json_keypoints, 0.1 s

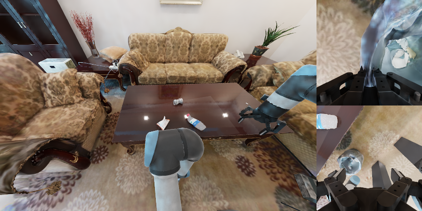R 434 -85 865, -13 14 -98, -76 -65 0, 85. L 398 384 283, -1 1 -100, -26 -96 0, 6. Camera 208 405 1285, 69 -4 -72, -5 -100 1
{"right": {"points": [449.3, -102.4, 983.0, 473.9, -51.3, 865.0, 394.0, -118.8, 865.5]}, "left": {"points": [398.7, 383.2, 402.7, 394.5, 371.4, 282.7, 401.3, 396.3, 282.7]}}

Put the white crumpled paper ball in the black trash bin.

{"right": {"points": [449.3, -102.3, 982.9, 473.9, -51.3, 864.9, 394.0, -118.7, 865.4]}, "left": {"points": [399.6, 383.5, 400.2, 396.5, 374.4, 280.1, 401.7, 393.7, 280.2]}}
